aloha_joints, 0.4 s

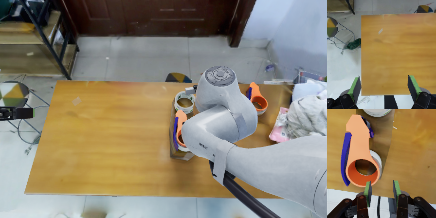R joints 10 -14 19 -145 5 131 13, 380 -137 198, 1 -1 -100, 22 -98 1, 43. L joints 4 -63 7 -159 2 125 9, 348 406 398, 49 -1 -87, 0 -100 1, 88. Camera 69 -10 954, 47 1 -88, 2 -100 0
[0.073, -1.098, 0.120, -2.780, 0.030, 2.176, 0.152, 1.00, 0.181, -0.245, 0.334, -2.535, 0.093, 2.294, 0.235, 0.49]

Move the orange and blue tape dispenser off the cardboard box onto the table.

[0.073, -1.098, 0.120, -2.780, 0.030, 2.176, 0.152, 1.00, 0.186, -0.215, 0.343, -2.511, 0.099, 2.299, 0.262, 0.50]
